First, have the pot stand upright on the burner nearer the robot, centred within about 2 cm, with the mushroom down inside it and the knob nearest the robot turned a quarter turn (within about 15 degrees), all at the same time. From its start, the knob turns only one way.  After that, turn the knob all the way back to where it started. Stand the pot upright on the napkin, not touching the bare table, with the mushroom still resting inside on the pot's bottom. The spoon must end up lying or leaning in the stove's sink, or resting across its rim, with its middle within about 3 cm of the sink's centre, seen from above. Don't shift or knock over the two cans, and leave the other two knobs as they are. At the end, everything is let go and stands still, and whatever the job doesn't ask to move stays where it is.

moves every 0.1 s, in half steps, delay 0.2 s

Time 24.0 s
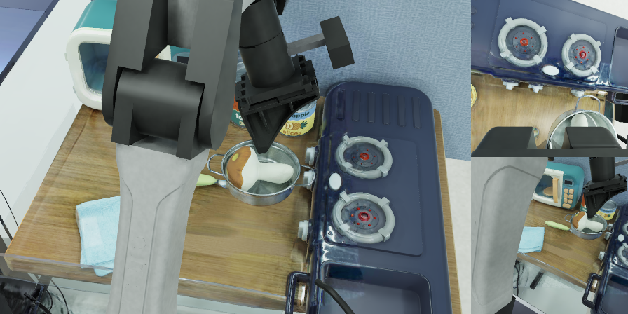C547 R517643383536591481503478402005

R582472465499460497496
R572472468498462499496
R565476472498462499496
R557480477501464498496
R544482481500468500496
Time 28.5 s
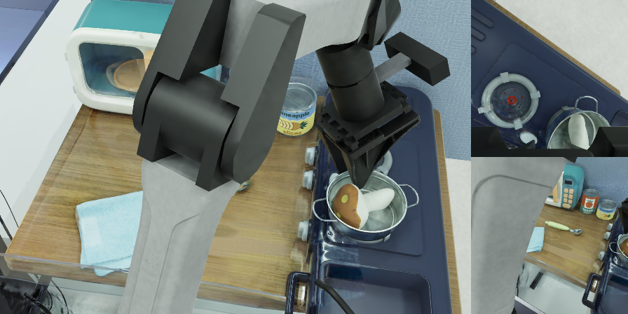C547 R543647374540591495537478410038

hold
R497484501
R493466502
R489448507
R488436515
R479446518503502492500
R473460518500504487500
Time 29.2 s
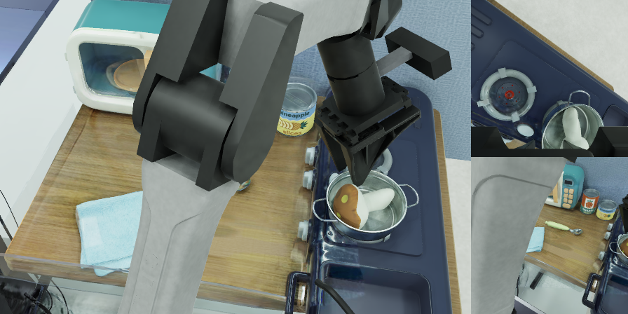C547 R542641373538592492537477410038

R454484516494512481500
R442500514488518475500
R439516506484524467500
R441534499481528462500
R454560480476532458500
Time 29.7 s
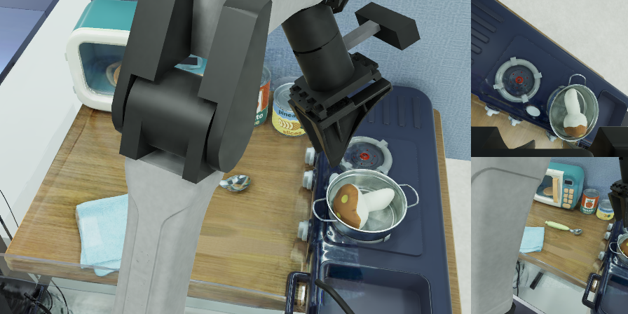C547 R531636376548587486531468411038

R464582469473534457500
R484574473479526469500
R495572473482524473500
R499562472486520474500
R496564469483518475500
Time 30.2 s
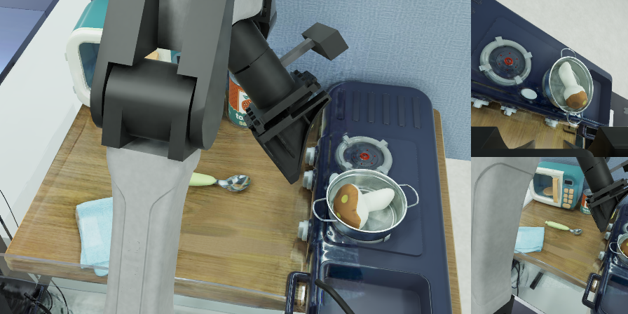C547 R523644372562572468509453412038

R491554476484510484500
R493548478486508487500
R495542479487508487500
R493546477485508488500
R493546478484506490500
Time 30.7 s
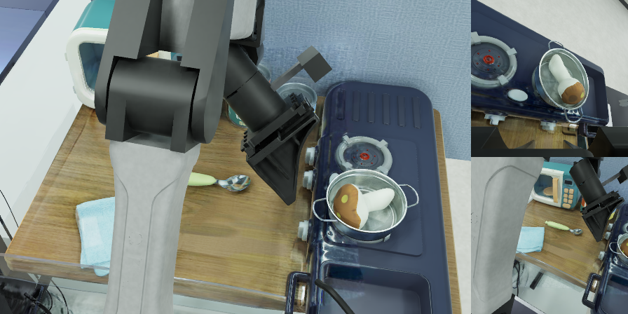C547 R523650368567563459496449414038

R491542482486506493500
R491538482487504495500
R491538482487504494500
R492540480485504495500
R492538480485504495500
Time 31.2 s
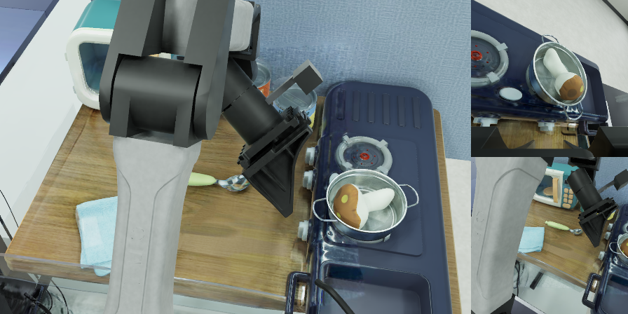C547 R523653366568558455489447416038

R493534485486502497500
R494528487490500499500
R493524489489498501500
R493524489489498501500
R493524489489498501500
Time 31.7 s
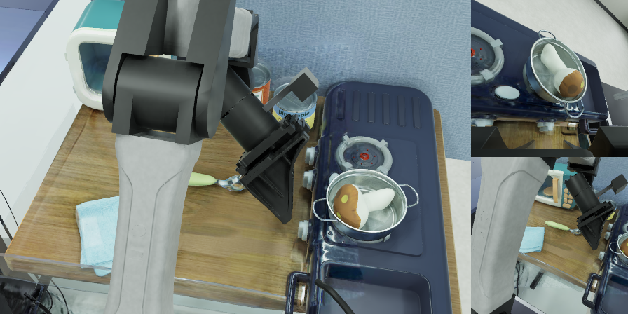C547 R522655365568555452486446417038

R495522490491500501500
R496514492
R499504497
hold
hold
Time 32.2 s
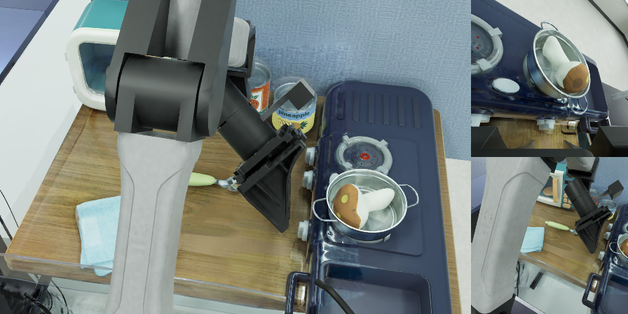C547 R522658364568553450487442420038

R509504499497500501500
R516506497496500501500
R520506496493500502500
R524504498
R528502499
R531500502497500501500
R528502503496498501500
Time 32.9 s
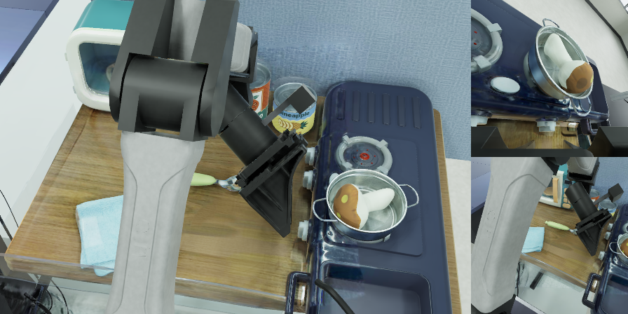C547 R523659363568552448487439422038

R526502505
R521498507
R516496510
R513496511
R513496511
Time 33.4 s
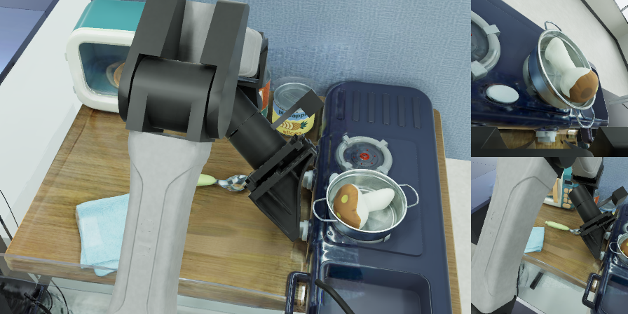C547 R525660362568550447488437424038

R513496511
R510496508
R508498503
hold
hold
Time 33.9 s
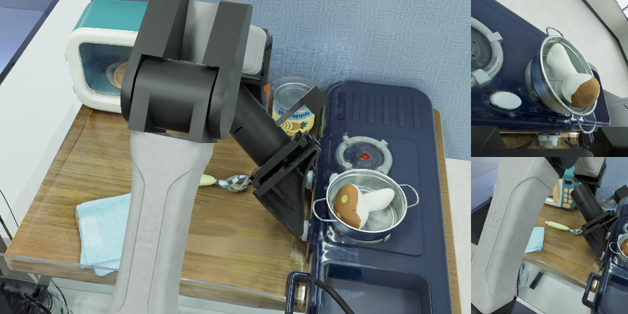C547 R527660363568551448488438423038

hold
hold
R499500502502502501462
R500500500502502501462
R498500499500502500477
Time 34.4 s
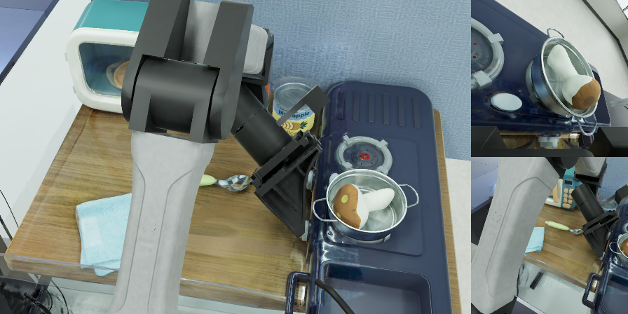C547 R527660363568551448488438423025

R499500497500500500478
R498500499500500500478
R499498497500500500478
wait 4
R499500497509500499490
R498500499518500498490
R497498497531500496490
R499498497542502495490
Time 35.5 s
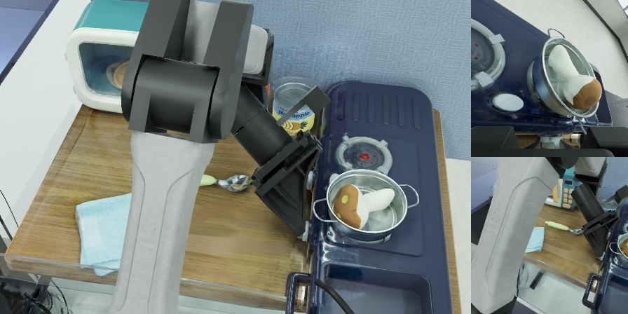C547 R527660363569552450488441420023

R497498497546502495490
R497498497548502495490
R497498497548502495490
R497500497548502495490
R495500496547500497490
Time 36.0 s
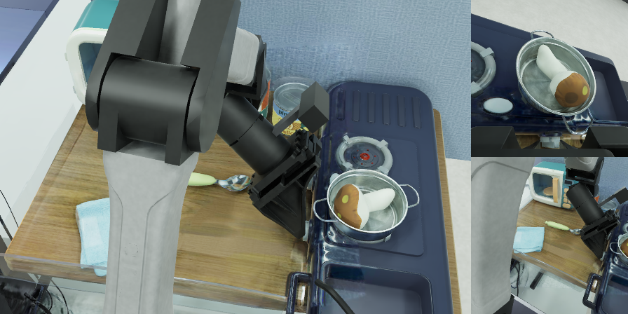C547 R527660363573561470485471406023

R495500496547500497490
R493500496547500497490
R493500496547500499490
R493502496547500499490
R493502496547498499490
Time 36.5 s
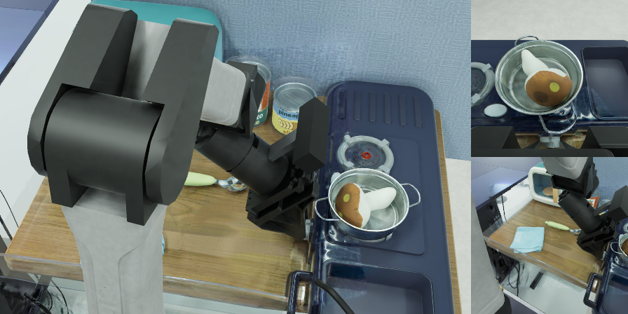C547 R528660363577563493484508402023

R491502495545498499490
R491502495545498499490
R491502495545498499490
R491502495547498497490
R491502495547496497490
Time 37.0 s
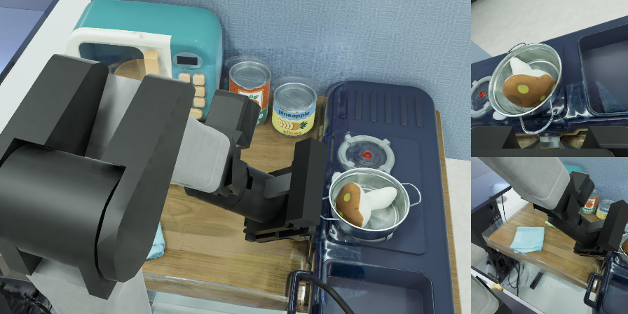C547 R528660363581557514486543411023

R491504495546496497490
R491504497539496498490
R491504497530496500490
R492504499516498501490
R493504502508498503490
